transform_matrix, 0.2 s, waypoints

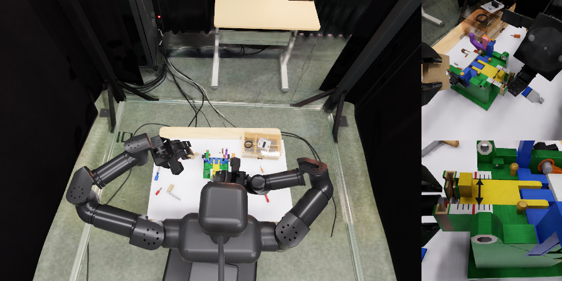R 302 7 71, 19 54 -82, -3 -83 -55, 35. L 390 148 255, 20 -56 -81, -40 70 -59, 23. Camera -88 36 1337, 46 1 -89, 3 -100 1
right matrix: 0.982 -0.025 0.185 0.302 -0.123 -0.833 0.540 0.007 0.141 -0.553 -0.821 0.071; gripper: 0.035
left matrix: -0.893 -0.405 0.195 0.390 -0.440 0.702 -0.560 0.148 0.090 -0.586 -0.805 0.255; gripper: 0.023

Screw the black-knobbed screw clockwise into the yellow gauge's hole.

right matrix: 0.983 -0.017 0.183 0.301 -0.067 -0.961 0.269 0.012 0.171 -0.277 -0.946 0.075; gripper: 0.036
left matrix: -0.895 -0.401 0.194 0.390 -0.437 0.705 -0.559 0.148 0.087 -0.585 -0.806 0.255; gripper: 0.000
